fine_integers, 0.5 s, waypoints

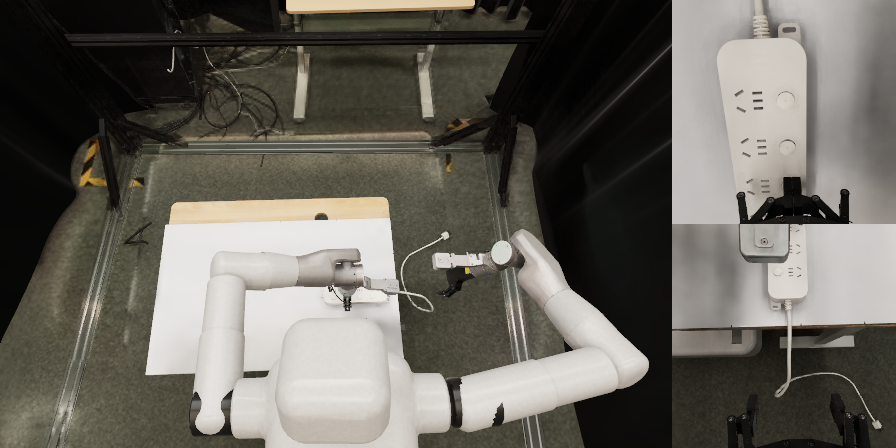R 330 -314 172, 0 50 -87, 100 -1 0, 69. L 312 -36 56, 0 -2 -100, -100 1 0, 0. Camera 12 14 1368, 39 -2 -92, -3 -100 0
33046,-31432,17188,-19367,-19158,-5177,6900,31204,-3578,5610,21969,-22207,230,0

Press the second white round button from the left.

33049,-31442,17165,-19352,-19152,-5157,7000,31261,-5395,6655,22022,-22176,200,0
